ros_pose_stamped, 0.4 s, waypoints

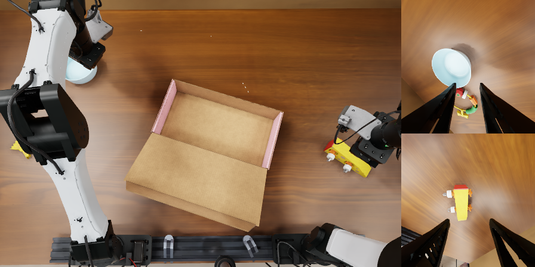R 252 -381 118, 15 -9 -98, 78 -59 18, 68. L 499 343 110, 15 21 -97, -48 -84 -26, 42. Camera 65 30 788, 30 0 -95, -1 -100 0
right_pose: {position: {x: 0.2520, y: -0.3806, z: 0.1184}, orientation: {x: 0.892, y: 0.444, z: 0.046, w: 0.075}}
right_gripper: {position: 0.0682}
left_pose: {position: {x: 0.4991, y: 0.3426, z: 0.1096}, orientation: {x: -0.958, y: 0.257, z: -0.043, w: 0.122}}
left_gripper: {position: 0.0415}

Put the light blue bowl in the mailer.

right_pose: {position: {x: 0.2420, y: -0.3794, z: 0.1093}, orientation: {x: 0.895, y: 0.441, z: 0.041, w: 0.060}}
right_gripper: {position: 0.0683}
left_gripper: {position: 0.0422}
